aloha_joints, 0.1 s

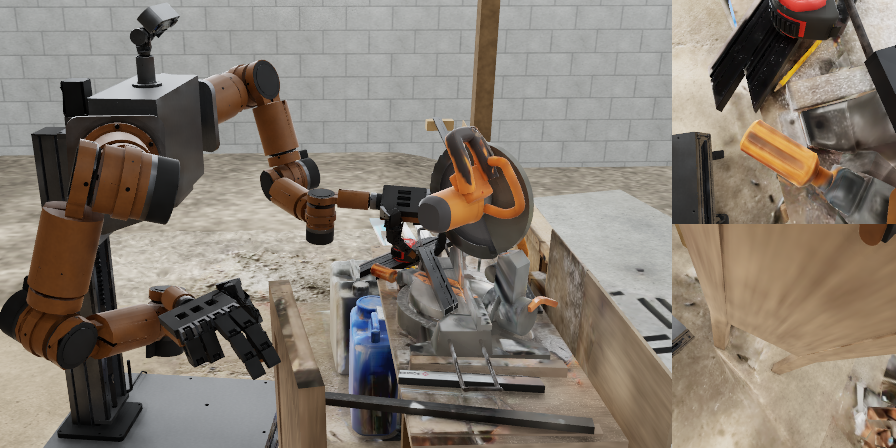R joints 75 -96 46 89 -105 -125 -67, 277 -551 166, 54 0 -84, 0 100 1, 150, tips -94 -46 167, -184 -207 115, -161 -231 111, -37 -90 43, -19 -109 35. L joints -112 -99 -66 68 -96 48 -79, 592 149 128, 8 0 -100, 83 55 7, 61, tips -95 72 151, -109 133 154, -86 153 153, -36 90 43, -18 109 35. Camera 553 -1776 902, -9 93 -34, 99 10 0
[-1.950, -1.723, -1.158, 1.182, -1.672, 0.836, -1.377, 0.40, -0.095, 0.072, 0.151, -0.109, 0.133, 0.154, -0.086, 0.153, 0.153, -0.036, 0.090, 0.043, -0.018, 0.109, 0.035, 1.317, -1.675, 0.802, 1.549, -1.835, -2.182, -1.175, 1.00, -0.094, -0.046, 0.167, -0.184, -0.207, 0.115, -0.161, -0.231, 0.111, -0.037, -0.090, 0.043, -0.019, -0.109, 0.035]

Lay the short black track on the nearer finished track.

[-1.991, -1.705, -1.100, 1.150, -1.719, 0.881, -1.389, 0.40, -0.095, 0.072, 0.151, -0.109, 0.133, 0.154, -0.085, 0.152, 0.153, -0.037, 0.091, 0.043, -0.019, 0.109, 0.035, 1.317, -1.675, 0.802, 1.549, -1.835, -2.182, -1.175, 1.00, -0.094, -0.046, 0.167, -0.183, -0.206, 0.116, -0.161, -0.231, 0.111, -0.038, -0.091, 0.042, -0.019, -0.109, 0.035]
